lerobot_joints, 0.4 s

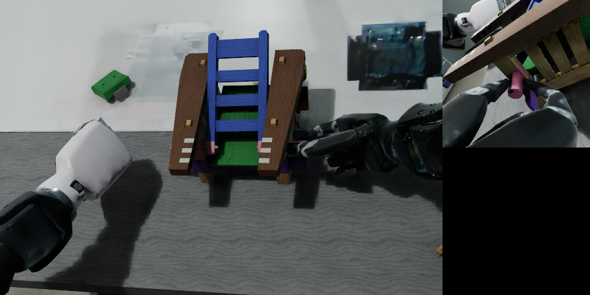R joints -75 -43 114 11 101 -7 1, 464 -72 75, -18 96 -21, 83 3 -56, 15, tips 3 92 172, 5 132 184, -7 91 119, -28 92 121, -46 95 119. L joints -23 34 -37 -23 105 -9 -44, 448 212 52, 48 47 -74, 74 -68 4, 12, tips 14 108 162, 16 147 169, 22 103 108, 41 105 108, 58 110 105. Camera -27 -184 720, 58 25 -77, 16 -97 -19
{"right_j1.pos": -75.3, "right_j2.pos": -42.9, "right_j3.pos": 113.5, "right_j4.pos": 11.3, "right_j5.pos": 101.4, "right_j6.pos": -7.4, "right_j7.pos": 1.4, "right_grip.pos": 16, "right_thumb_x.pos": 2.7, "right_thumb_y.pos": 91.7, "right_thumb_z.pos": 172.0, "right_index_x.pos": 5.1, "right_index_y.pos": 132.1, "right_index_z.pos": 183.5, "right_middle_x.pos": -7.4, "right_middle_y.pos": 90.6, "right_middle_z.pos": 119.1, "right_ring_x.pos": -27.5, "right_ring_y.pos": 92.3, "right_ring_z.pos": 121.5, "right_little_x.pos": -45.9, "right_little_y.pos": 95.0, "right_little_z.pos": 119.3, "left_j1.pos": -23.4, "left_j2.pos": 33.9, "left_j3.pos": -36.6, "left_j4.pos": -22.7, "left_j5.pos": 105.4, "left_j6.pos": -8.6, "left_j7.pos": -44.4, "left_grip.pos": 13, "left_thumb_x.pos": 13.6, "left_thumb_y.pos": 108.2, "left_thumb_z.pos": 162.5, "left_index_x.pos": 16.0, "left_index_y.pos": 146.9, "left_index_z.pos": 168.8, "left_middle_x.pos": 21.7, "left_middle_y.pos": 102.8, "left_middle_z.pos": 107.9, "left_ring_x.pos": 41.3, "left_ring_y.pos": 105.4, "left_ring_z.pos": 108.4, "left_little_x.pos": 57.9, "left_little_y.pos": 109.9, "left_little_z.pos": 104.6}

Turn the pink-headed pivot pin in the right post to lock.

{"right_j1.pos": -67.6, "right_j2.pos": -44.6, "right_j3.pos": 106.7, "right_j4.pos": 7.7, "right_j5.pos": 83.3, "right_j6.pos": -16.3, "right_j7.pos": -10.6, "right_grip.pos": 12, "right_thumb_x.pos": 2.7, "right_thumb_y.pos": 91.7, "right_thumb_z.pos": 172.0, "right_index_x.pos": 5.1, "right_index_y.pos": 132.2, "right_index_z.pos": 183.5, "right_middle_x.pos": -7.3, "right_middle_y.pos": 90.6, "right_middle_z.pos": 119.1, "right_ring_x.pos": -27.5, "right_ring_y.pos": 92.3, "right_ring_z.pos": 121.5, "right_little_x.pos": -45.9, "right_little_y.pos": 95.0, "right_little_z.pos": 119.3, "left_j1.pos": -25.3, "left_j2.pos": 42.1, "left_j3.pos": -46.3, "left_j4.pos": -27.8, "left_j5.pos": 109.3, "left_j6.pos": -8.9, "left_j7.pos": -36.1, "left_grip.pos": 0, "left_thumb_x.pos": 13.6, "left_thumb_y.pos": 108.1, "left_thumb_z.pos": 162.5, "left_index_x.pos": 16.0, "left_index_y.pos": 146.9, "left_index_z.pos": 168.8, "left_middle_x.pos": 21.7, "left_middle_y.pos": 102.8, "left_middle_z.pos": 107.9, "left_ring_x.pos": 41.2, "left_ring_y.pos": 105.4, "left_ring_z.pos": 108.4, "left_little_x.pos": 57.9, "left_little_y.pos": 109.9, "left_little_z.pos": 104.6}
